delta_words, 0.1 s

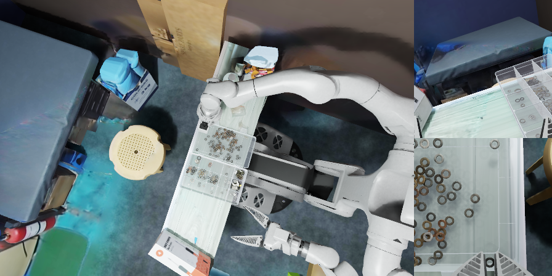R -3 1239 195, -6 99 -15, -95 -1 30, 9. L 128 1120 -226, -88 37 30, 42 30 86, 119. Camera 1278, 0 99 10, 100 0 0

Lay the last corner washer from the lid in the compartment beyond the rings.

R right 1 up 2 away 2 tipaway 0 close 1
